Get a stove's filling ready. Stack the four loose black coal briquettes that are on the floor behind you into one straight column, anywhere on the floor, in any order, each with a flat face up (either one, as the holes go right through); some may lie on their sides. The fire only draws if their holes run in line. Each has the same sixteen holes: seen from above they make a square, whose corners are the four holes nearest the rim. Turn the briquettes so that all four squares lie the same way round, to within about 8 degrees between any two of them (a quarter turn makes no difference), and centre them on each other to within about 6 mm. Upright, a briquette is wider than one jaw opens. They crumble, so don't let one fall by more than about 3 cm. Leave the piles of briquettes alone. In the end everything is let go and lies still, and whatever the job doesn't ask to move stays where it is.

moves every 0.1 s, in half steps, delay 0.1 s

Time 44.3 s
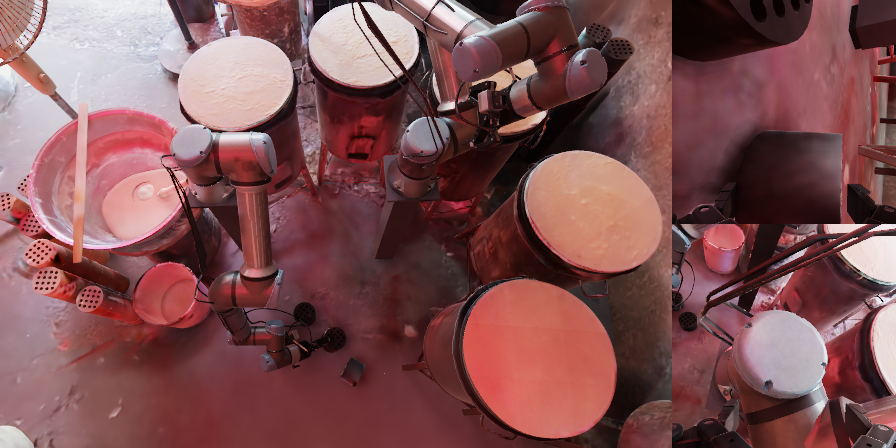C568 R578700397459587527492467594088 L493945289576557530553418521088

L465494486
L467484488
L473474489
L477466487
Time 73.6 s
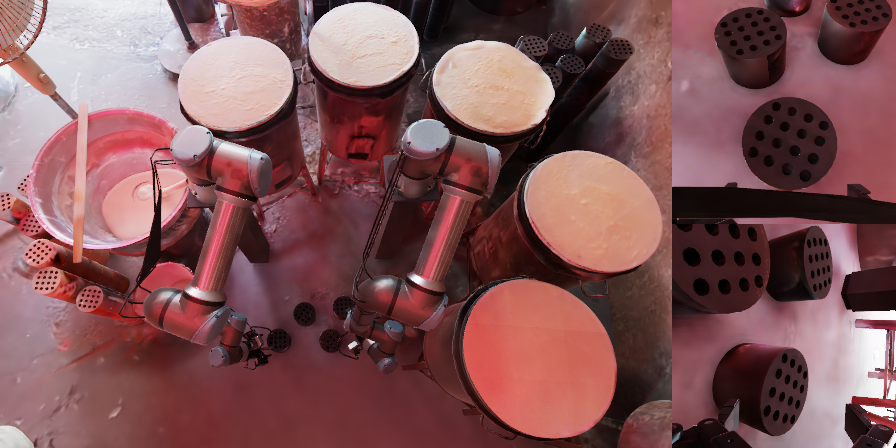C568 R516931317457558569469418549088 L425935284537591519545500411088

R498502492498502500500
R490502470488502497500
R477502437475504491500
R460500398459502486500
R443492363445500483500
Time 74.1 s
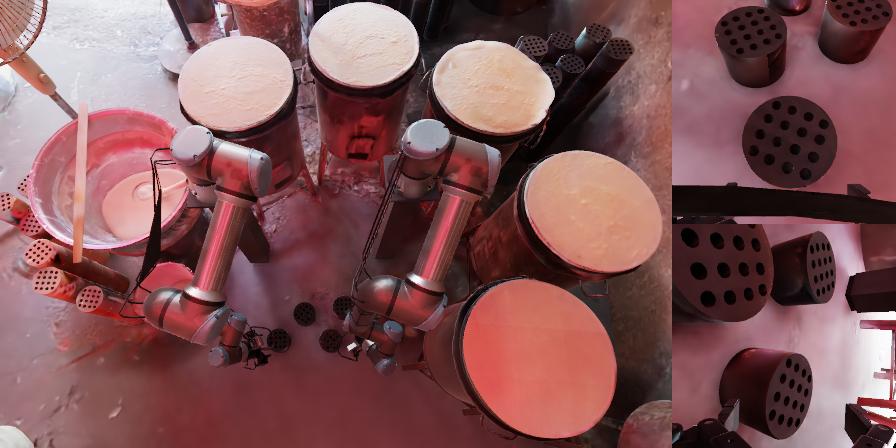C568 R514932312459563566468422554088 L425935284537591519545500411088

R427478336435496481500
R414464322429492484500
R408450323431488488500
R413444340438486493500
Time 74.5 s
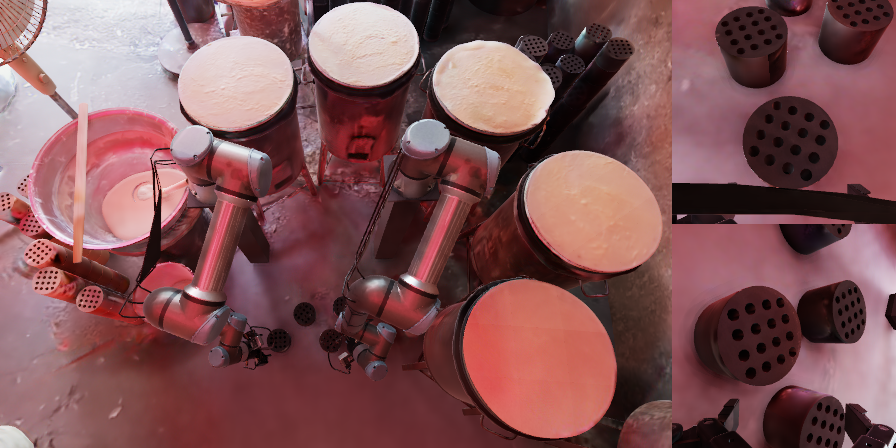C568 R506929293464581546462442572088 L425935284537591519545500411088

R429448376452488497500
R452462418468490498500
R471476451482494499500
R485486477490496501500
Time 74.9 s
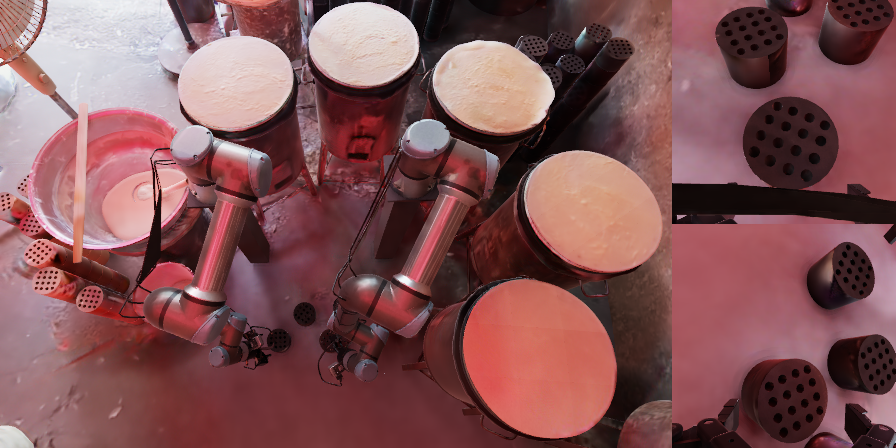C568 R498924279463588529458456580088 L425935284538591519545500411088

R491494488
R496496496
hold
hold
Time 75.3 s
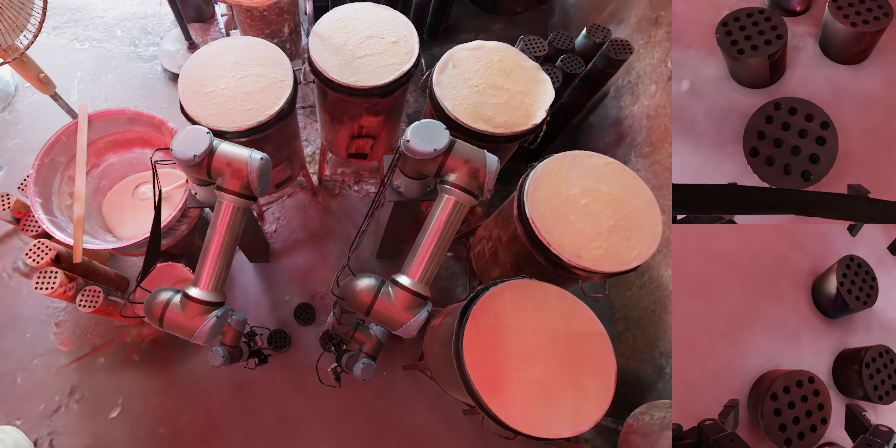C568 R497923277463589526457459580088 L425935284538591519545500411088

R486508503498502496500
R451526511488504493500
R401550521473506487500
R346570538455506484500
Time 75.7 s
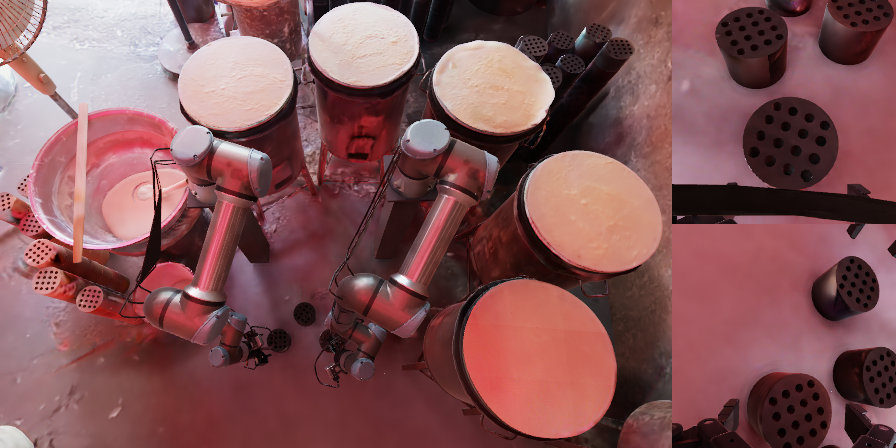C568 R493924277465591523457462582088 L425935285538591519545500411088

R301576561441502489500
R272568580434498496500
R320548570448498501500
R324530582451496511500
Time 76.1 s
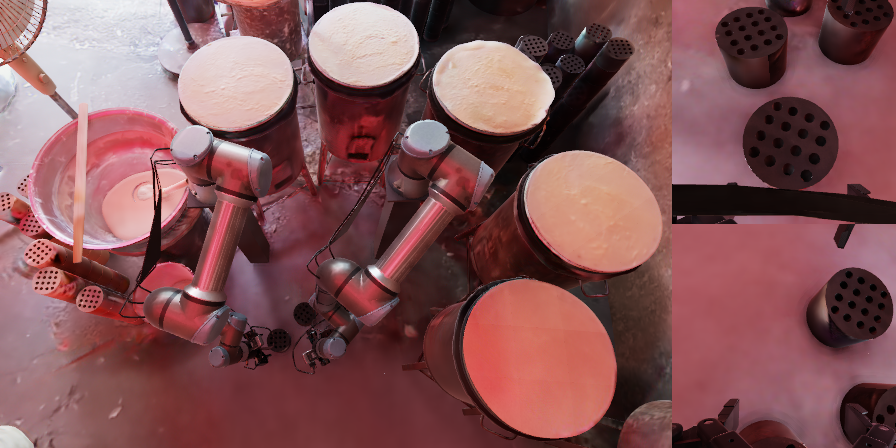C568 R469933284470595501457485589088 L425935284538591519545500411088

R348516582457494516500
R376508575465494516500
R415504557475496513500
R450502537486498509500
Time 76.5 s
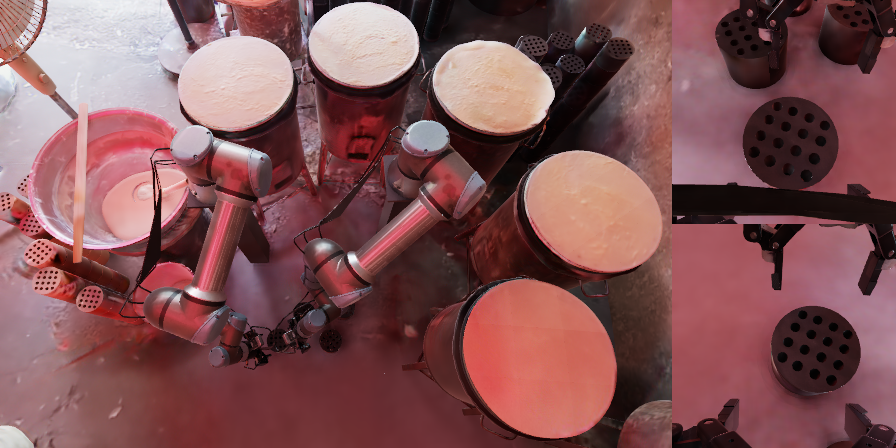C568 R452934293464592484455498589088 L425935284538591519545500411088

R475504521492498504500
R491504511
R498504506
R502504504
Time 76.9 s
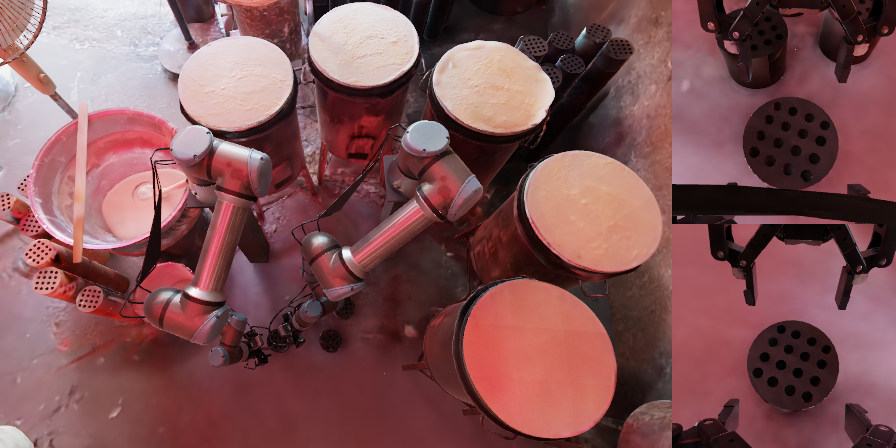C568 R448934295462591481454500589088 L425935284537591519545500411088

R502504502
R502504502
hold
hold
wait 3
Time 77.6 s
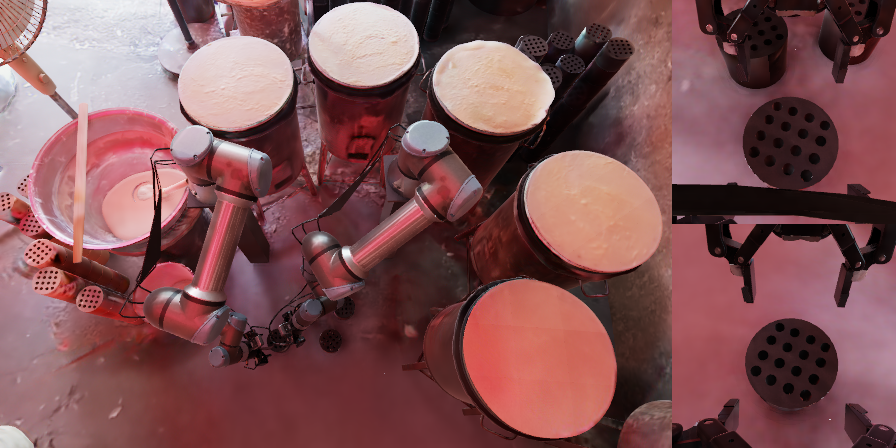C568 R449935295463591481454500589088 L425935284537591519545500411088

hold
R500508498 L502510500
R498520498 L502520500
R496530498 L504530502
R496536498 L506536506
R498530498 L506530506
R498528498 L506530506
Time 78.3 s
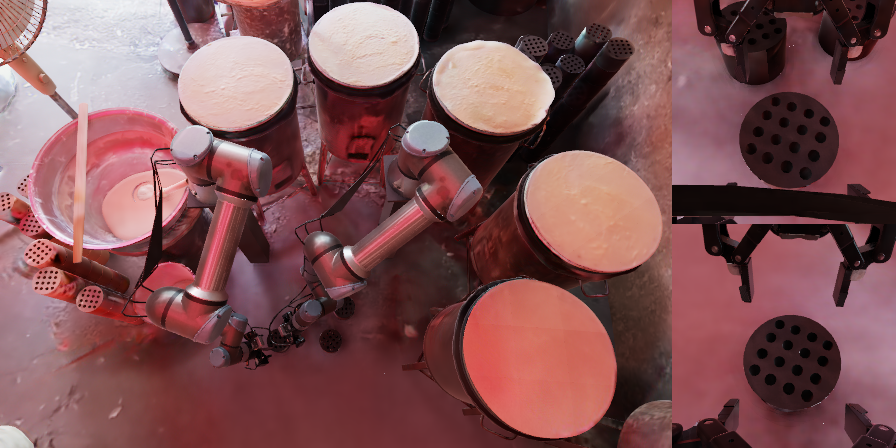C568 R448939295463591481454500589088 L425938284537591519545500411088

R498528498 L506530506
R498526498 L506528506
R496526498 L506528508
R496524498 L506526508
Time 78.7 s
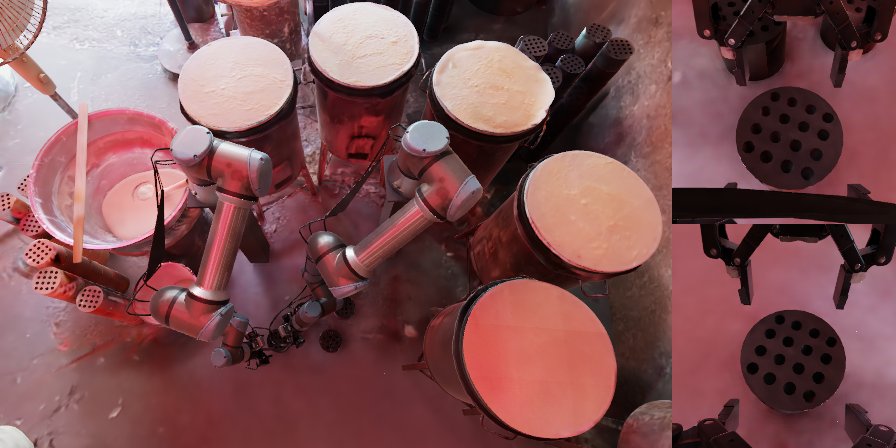C568 R448942295463591481454500589088 L426941284537591519545500411088

R496524498 L508526508
R496522498 L508524508
R496520498 L508522508
R496518498 L508520508
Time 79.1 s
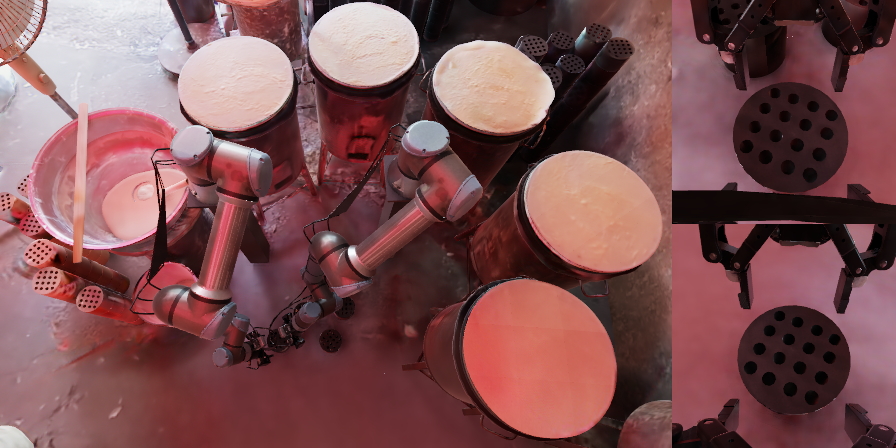C568 R447945295463591481454500589088 L426944285537591519545500411088

R494514496 L508518508
R494514496 L508516508
R494512496 L508514508
R494510498 L508512508
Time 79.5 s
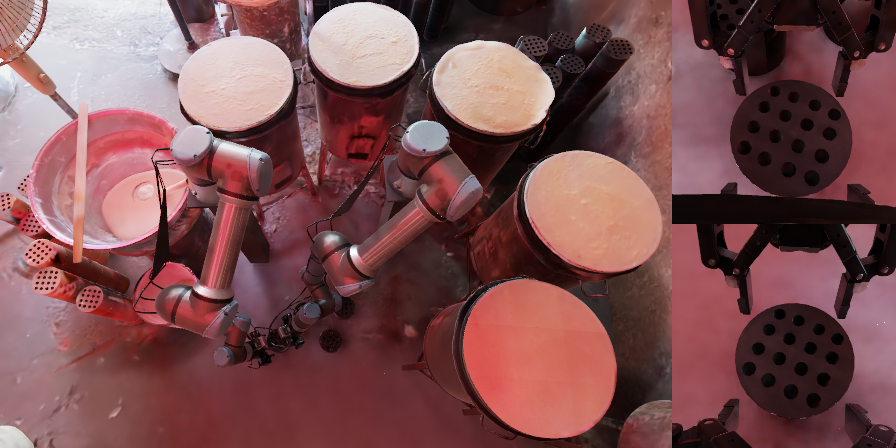C568 R447946294463591481454500589088 L427946285537591519545500411088

R496508498 L508510506
R496506498 L508508508
R494504498 L508506508
R494504498 L508504508
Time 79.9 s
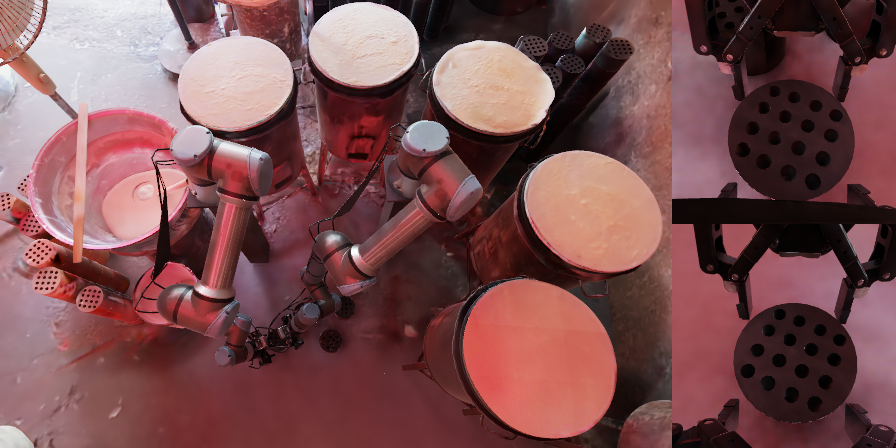C568 R446947294463591481454500589088 L428947285537591519545500411088

R494502496 L510504507
R492502496 L510504507
R492502496 L510504507
R492502496 L510504507
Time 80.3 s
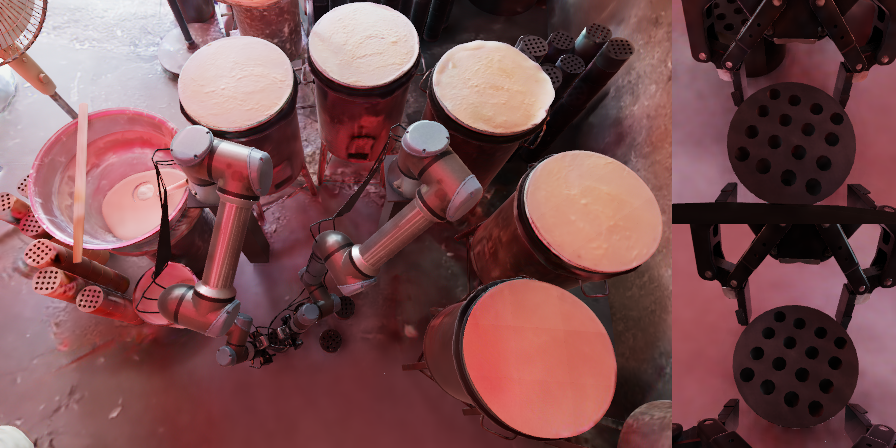C568 R445948293463591481454500589088 L428947286537591519545500411088

R492500496 L510504507
R492500496 L510502507
R492500498 L511502509
R494500498 L508502508
